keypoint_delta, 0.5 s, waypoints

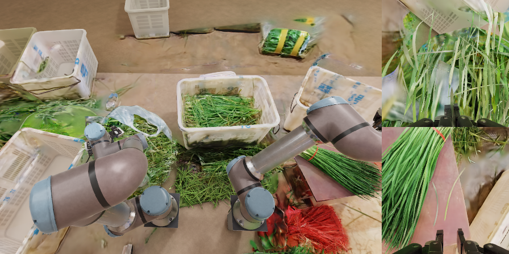R 948 888 542, 0 100 0, 3 0 100, 20. L -448 985 483, -13 97 20, -31 -23 92, 5. Camera 1438, -1 84 54, 100 1 0

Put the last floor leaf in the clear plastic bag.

R500500500500500504500500495 L523509549507497510490496517
